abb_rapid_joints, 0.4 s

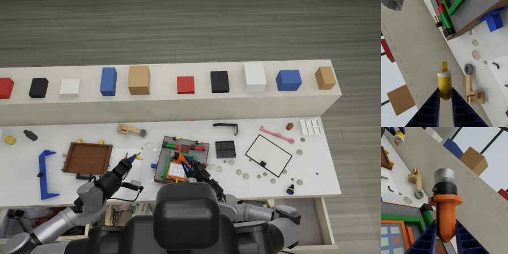R joints -22 -45 69 -101 100 37 3, 381 -15 156, 75 66 1, 50 -57 66, 26. L joints 6 75 -24 -130 -179 -17 -44, 389 207 188, 72 -48 -50, -29 45 -85, 17. Camera -1 -26 1341, 42 -2 -91, -4 -100 1
T_ROB_R: MoveAbsJ [-21.9,-44.7,69.5,-101.1,100.3,36.7,3.4], vmax, fine, tool0;
T_ROB_R: g_MoveTo 25.9;
T_ROB_L: MoveAbsJ [5.8,75.0,-24.3,-129.8,-179.3,-16.8,-43.8], vmax, fine, tool0;
T_ROB_L: g_MoveTo 17.1;

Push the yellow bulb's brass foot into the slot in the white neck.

T_ROB_R: g_MoveTo 0.0;
T_ROB_L: MoveAbsJ [-1.4,72.1,-27.1,-123.3,-179.5,-5.6,-29.3], vmax, fine, tool0;
T_ROB_L: g_MoveTo 0.0;
